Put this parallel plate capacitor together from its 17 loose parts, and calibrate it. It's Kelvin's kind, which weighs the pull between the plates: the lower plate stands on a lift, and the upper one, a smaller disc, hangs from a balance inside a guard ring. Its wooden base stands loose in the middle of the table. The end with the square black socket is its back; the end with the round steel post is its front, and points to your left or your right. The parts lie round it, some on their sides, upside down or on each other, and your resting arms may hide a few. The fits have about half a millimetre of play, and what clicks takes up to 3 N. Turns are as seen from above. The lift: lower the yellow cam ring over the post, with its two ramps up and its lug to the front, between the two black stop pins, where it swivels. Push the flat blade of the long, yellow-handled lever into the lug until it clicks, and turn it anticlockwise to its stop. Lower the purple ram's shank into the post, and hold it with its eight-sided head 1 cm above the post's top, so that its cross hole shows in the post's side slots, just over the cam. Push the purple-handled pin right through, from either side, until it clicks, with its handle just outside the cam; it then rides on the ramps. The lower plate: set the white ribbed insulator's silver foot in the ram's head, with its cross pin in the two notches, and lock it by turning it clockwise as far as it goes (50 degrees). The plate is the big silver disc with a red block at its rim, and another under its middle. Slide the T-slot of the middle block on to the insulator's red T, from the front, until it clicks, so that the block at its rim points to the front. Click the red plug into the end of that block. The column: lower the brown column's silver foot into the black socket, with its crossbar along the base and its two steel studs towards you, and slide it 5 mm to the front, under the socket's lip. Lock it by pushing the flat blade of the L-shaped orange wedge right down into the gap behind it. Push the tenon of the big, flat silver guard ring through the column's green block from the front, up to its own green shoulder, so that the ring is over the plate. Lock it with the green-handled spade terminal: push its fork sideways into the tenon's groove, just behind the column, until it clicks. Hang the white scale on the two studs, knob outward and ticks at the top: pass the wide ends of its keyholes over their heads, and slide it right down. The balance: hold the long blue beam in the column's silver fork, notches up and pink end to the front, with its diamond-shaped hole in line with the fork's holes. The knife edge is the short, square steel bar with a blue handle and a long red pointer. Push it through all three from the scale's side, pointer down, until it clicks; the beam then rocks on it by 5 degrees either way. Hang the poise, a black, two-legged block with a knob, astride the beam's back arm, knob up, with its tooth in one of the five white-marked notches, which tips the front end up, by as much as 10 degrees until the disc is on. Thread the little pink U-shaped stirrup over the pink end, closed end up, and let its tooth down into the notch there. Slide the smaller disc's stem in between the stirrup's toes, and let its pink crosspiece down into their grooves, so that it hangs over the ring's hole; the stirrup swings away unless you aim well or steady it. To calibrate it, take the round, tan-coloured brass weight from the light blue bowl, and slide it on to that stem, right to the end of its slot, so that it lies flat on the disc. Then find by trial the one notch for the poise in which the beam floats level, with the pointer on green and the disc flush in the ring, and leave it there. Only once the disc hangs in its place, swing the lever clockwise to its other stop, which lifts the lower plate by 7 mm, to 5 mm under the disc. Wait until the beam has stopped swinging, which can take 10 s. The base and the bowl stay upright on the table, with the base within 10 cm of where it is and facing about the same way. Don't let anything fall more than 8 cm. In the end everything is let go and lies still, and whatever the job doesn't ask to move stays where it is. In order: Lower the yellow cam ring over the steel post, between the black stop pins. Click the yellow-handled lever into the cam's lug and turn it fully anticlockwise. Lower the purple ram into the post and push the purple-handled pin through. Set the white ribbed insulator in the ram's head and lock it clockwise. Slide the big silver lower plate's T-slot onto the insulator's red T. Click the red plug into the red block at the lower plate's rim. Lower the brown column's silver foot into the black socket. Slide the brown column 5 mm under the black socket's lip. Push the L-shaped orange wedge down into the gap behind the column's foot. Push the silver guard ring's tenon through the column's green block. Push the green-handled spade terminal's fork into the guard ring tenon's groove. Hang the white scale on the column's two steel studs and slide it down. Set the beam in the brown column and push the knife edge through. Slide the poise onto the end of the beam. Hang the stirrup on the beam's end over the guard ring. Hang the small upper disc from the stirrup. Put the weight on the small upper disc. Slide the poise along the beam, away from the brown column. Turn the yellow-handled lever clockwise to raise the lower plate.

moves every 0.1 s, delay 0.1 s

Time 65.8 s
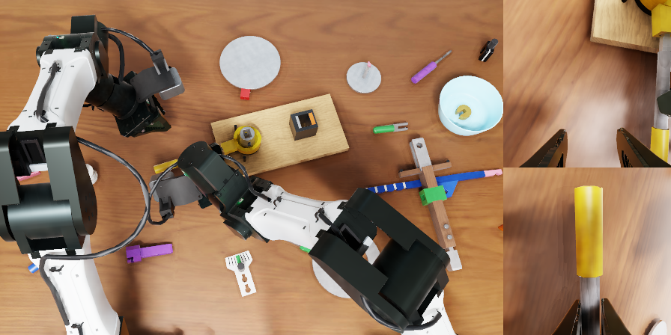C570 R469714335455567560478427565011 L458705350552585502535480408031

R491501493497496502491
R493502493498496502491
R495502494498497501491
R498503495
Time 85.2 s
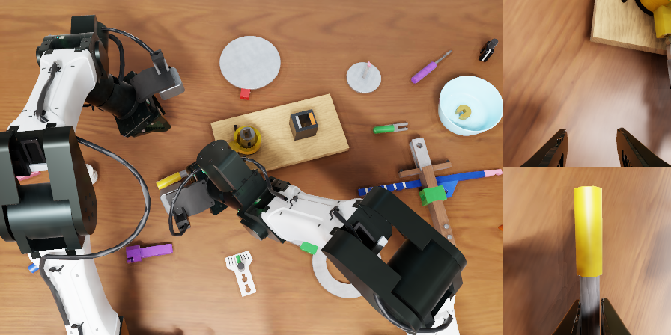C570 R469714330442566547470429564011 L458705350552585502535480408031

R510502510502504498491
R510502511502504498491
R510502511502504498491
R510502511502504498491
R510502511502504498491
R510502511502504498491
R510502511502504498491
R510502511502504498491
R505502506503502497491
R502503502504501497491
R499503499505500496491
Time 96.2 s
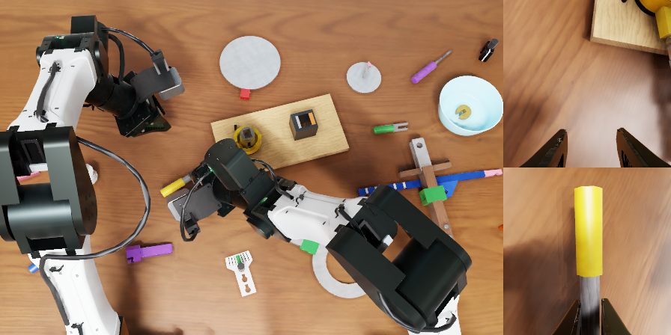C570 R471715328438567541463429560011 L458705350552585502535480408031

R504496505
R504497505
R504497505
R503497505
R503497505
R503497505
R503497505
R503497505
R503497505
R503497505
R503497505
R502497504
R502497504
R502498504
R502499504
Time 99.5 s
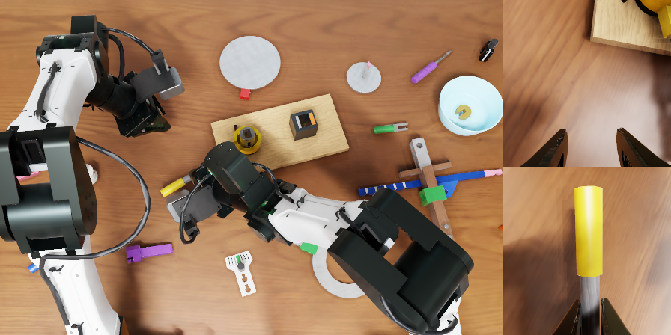C570 R471714328439566544464428559011 L458705350552585502535480408031

R491500492500497502491
R492500492500496501491
R493500492499496501491
R493500493499496501491
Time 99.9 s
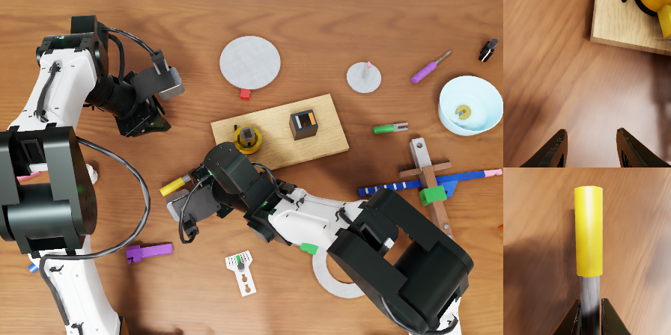C570 R471714328439566544465427559011 L458705350552585502535480408031

R494500493500496501491
R494500494500496501491
R495500494499496501491
R495500494499496501491
R495500494500496501491
R495500494500496501491
R496501494500496501491
R496501494499496501491
R496501495499497501491
R496501495499497501491
R496501495
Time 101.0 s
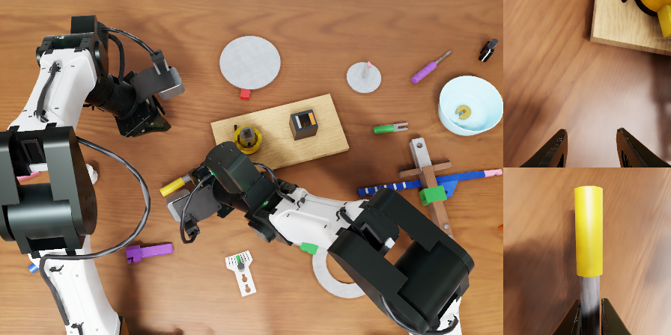C570 R471714328438565544465427559011 L458705350552585502535480408031

R496501495
R496501495
R496501495
R496501496
R497501496
R497501496
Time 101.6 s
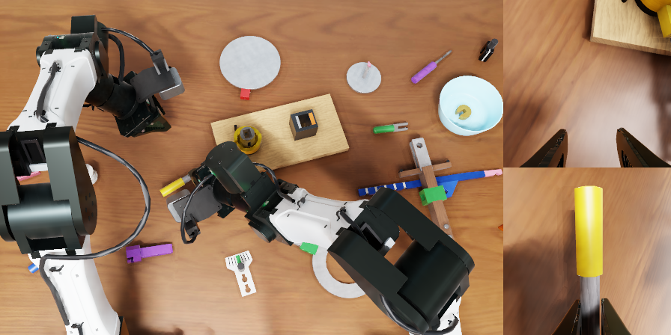C570 R471714328438565544464427558011 L458705350552585502535480408031

R497501496
R497501495
R496502494
R496502495
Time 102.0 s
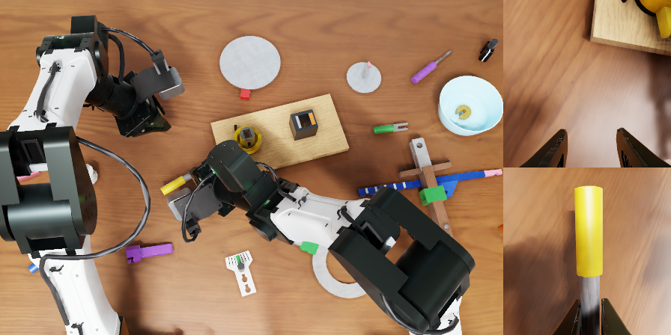C570 R471714328438565544465427558011 L458705350552585502535480408031

R497501495
R498501495
R498501496
R499501497
R500501498
R501501498
R501501498
R502501499
R502501499
R502501499
R502501499
R502501499
R502501499
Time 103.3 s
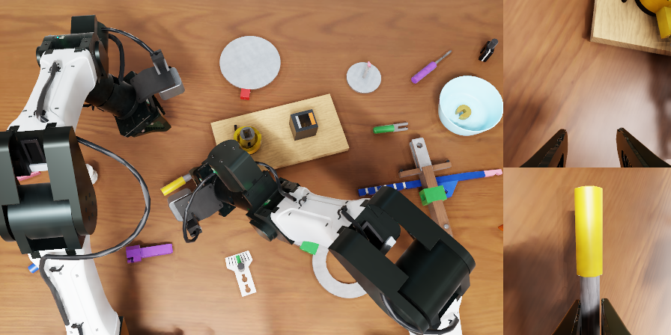C570 R471714328437565543464427558011 L458705350552585502535480408031

hold
hold
hold
hold
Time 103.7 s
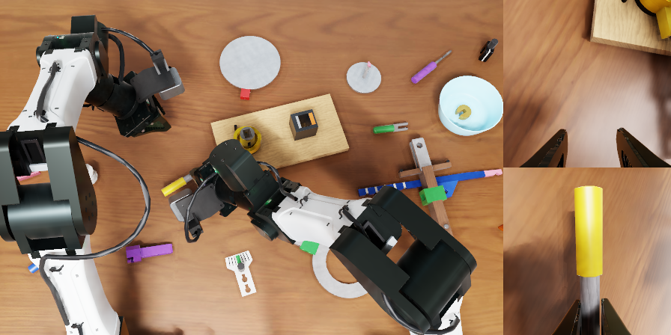C570 R471714328437565543464427558011 L458705350552585502535480408031

R501501501
R502500501
R503500502
R504500502
R505501503
R505501503
R503501502
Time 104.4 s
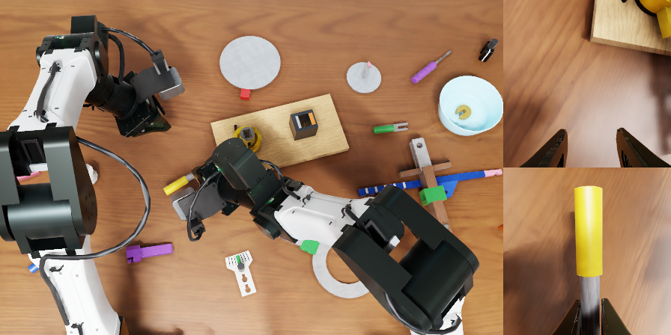C570 R473713329437565543465427558011 L458705350552585502535480408031

hold
hold
hold
R503502499501497499491
R506504498502495498491
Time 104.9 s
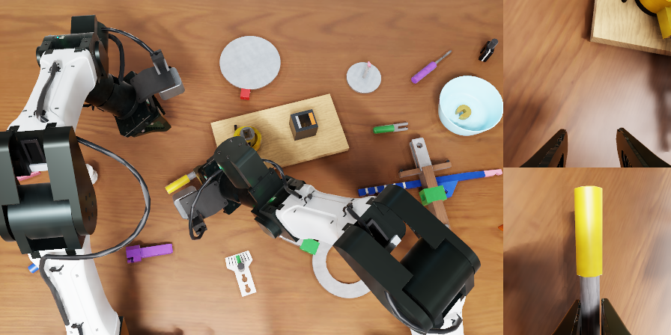C570 R473714329437565543464427558011 L458705350552585502535480408030

R507504498502495498491
R507503502501497498491
R508503505
R508503506
